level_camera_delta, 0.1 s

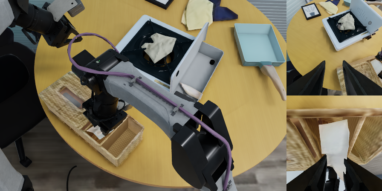R -77 653 259, -15 97 -20, 77 -1 -64, 32. L -162 527 489, 55 75 36, 56 -1 -83, 40. Camera 749, 5 87 49, 100 -6 0

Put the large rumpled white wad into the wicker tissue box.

R499513504500499501497 L500500500500500500501
